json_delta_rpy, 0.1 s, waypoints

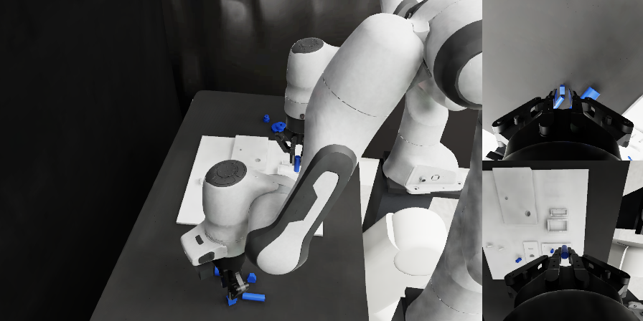R 328 -134 119, -1 0 -100, -100 -3 1, 15. L 450 253 63, 0 0 -100, 58 -82 0, 27. Camera 345 798 880, 11 -76 -64, -99 -15 0

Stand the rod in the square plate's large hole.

{"right": {"position": {"x": 5.0, "y": 40.6, "z": -7.3}, "rotation": {"roll": 0.1, "pitch": -0.5, "yaw": -0.2}, "grip": 0.01}, "left": {"position": {"x": -0.1, "y": 0.0, "z": 0.2}, "rotation": {"roll": -0.1, "pitch": -0.2, "yaw": -0.6}}}
